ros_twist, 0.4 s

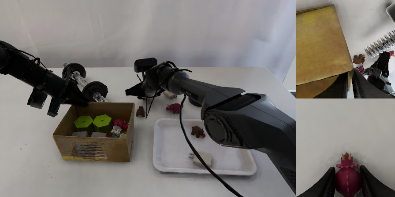R 600 -1 25, 66 18 -73, 27 -96 0, 31. L 458 183 95, 17 -66 -73, 96 -5 27, 6. Camera -8 -16 457, 80 1 -60, 0 -100 -1

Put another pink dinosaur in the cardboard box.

right_twist: {linear: {x: -0.014, y: -0.001, z: 0.028}, angular: {x: 0.00, y: 0.00, z: 0.00}}
right_gripper: {position: 0.027}
left_twist: {linear: {x: 0.000, y: 0.000, z: 0.000}, angular: {x: 0.00, y: 0.00, z: 0.00}}
left_gripper: {position: 0.001}
